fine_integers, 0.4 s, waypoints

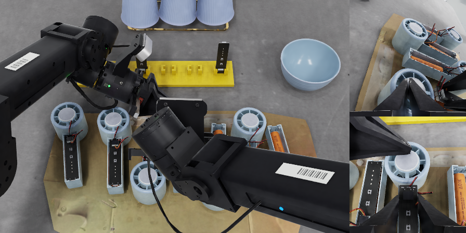R 368 -7 62, 67 7 -74, 2 -100 -8, 20. L 437 4 68, -18 -88 -43, -89 -4 46, 0. Camera 2 -1 700, 55 1 -83, 1 -100 0
36762,-718,6194,-28571,154,-10948,1976,43677,422,6826,16769,-11894,5251,0

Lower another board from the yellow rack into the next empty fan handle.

36696,-611,5548,-29631,-124,-10211,736,43759,781,5673,17199,-12003,5070,0
